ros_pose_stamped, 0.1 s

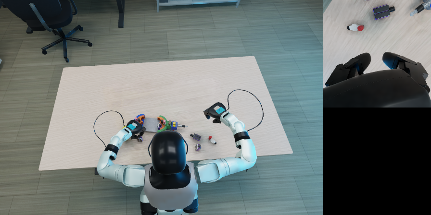R 299 -248 174, 0 1 -100, 70 71 0, 20, tips -11 68 125, -10 96 123, -47 42 56. L 269 167 58, -16 -8 -98, 60 -80 -3, 11, tips 9 71 124, 9 90 127, 46 40 54. Camera -112 27 1105, 47 -1 -88, -5 -100 -2
right_pose: {position: {x: 0.2991, y: -0.2476, z: 0.1737}, orientation: {x: -0.379, y: -0.925, z: -0.002, w: 0.003}}
right_gripper: {position: 0.0205}
right_thumb: {thumb_x: -0.0106, thumb_y: 0.0681, thumb_z: 0.1252}
right_index: {index_x: -0.0097, index_y: 0.0955, index_z: 0.1232}
right_middle: {middle_x: -0.0469, middle_y: 0.0424, middle_z: 0.0557}
left_pose: {position: {x: 0.2690, y: 0.1667, z: 0.0582}, orientation: {x: 0.944, y: 0.317, z: -0.089, w: 0.012}}
left_gripper: {position: 0.0111}
left_thumb: {thumb_x: 0.0088, thumb_y: 0.0713, thumb_z: 0.1241}
left_index: {index_x: 0.0095, index_y: 0.0903, index_z: 0.1274}
left_middle: {middle_x: 0.0458, middle_y: 0.0396, middle_z: 0.0542}

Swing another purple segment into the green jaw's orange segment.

right_pose: {position: {x: 0.2990, y: -0.2474, z: 0.1735}, orientation: {x: -0.379, y: -0.925, z: -0.002, w: 0.003}}
right_gripper: {position: 0.0252}
right_thumb: {thumb_x: -0.0105, thumb_y: 0.0685, thumb_z: 0.1251}
right_middle: {middle_x: -0.0469, middle_y: 0.0424, middle_z: 0.0555}
left_pose: {position: {x: 0.2723, y: 0.1653, z: 0.0987}, orientation: {x: 0.941, y: 0.329, z: -0.083, w: 0.020}}
left_gripper: {position: 0.0000}
